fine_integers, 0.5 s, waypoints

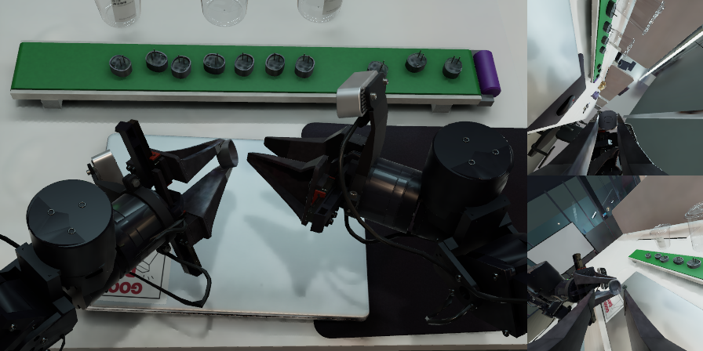R 315 -42 195, 43 90 -11, 74 -42 -53, 43. L 325 6 168, 74 -65 -17, 46 31 83, 27. Camera -2 -4 724, 48 -5 -87, -2 -100 5
31479,-4178,19531,-17295,-4943,-10722,4288,32465,650,16805,13284,11335,2072,2704

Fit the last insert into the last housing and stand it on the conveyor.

32022,-4398,19980,-17258,-4640,-11007,4304,32414,443,17536,8933,13399,-3105,0
